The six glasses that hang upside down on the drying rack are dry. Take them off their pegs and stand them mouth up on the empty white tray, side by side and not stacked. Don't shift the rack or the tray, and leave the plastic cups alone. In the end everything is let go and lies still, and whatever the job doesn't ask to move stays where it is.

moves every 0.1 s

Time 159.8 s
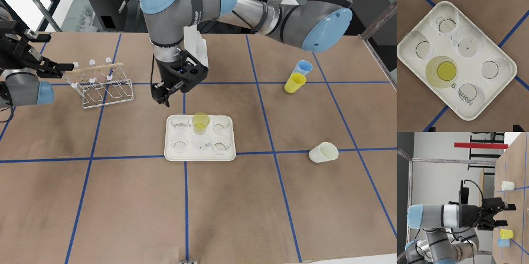C566 R421580335600500506500600500081 L488620333504600496430500428088

done
